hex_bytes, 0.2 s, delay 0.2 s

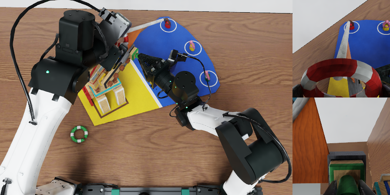R 6 697 399, -69 1 72, 0 100 -1, 18. L -63 555 376, 39 56 73, 78 22 -58, 60. Camera 893, 3 93 36, 100 -3 0

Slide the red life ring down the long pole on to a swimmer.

8038007FC800800800D817D781389E802808802CDE
